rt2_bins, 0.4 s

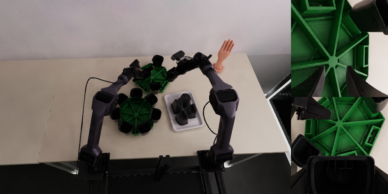R 481 -126 166, 25 51 -82, 68 -70 -23, 74. L 537 22 76, 48 -47 -75, 20 -77 61, 31. Camera -178 41 1010, 50 0 -86, -1 -100 -1

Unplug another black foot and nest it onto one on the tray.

0 117 131 137 165 159 101 110 100 142 153 97 128 173 96
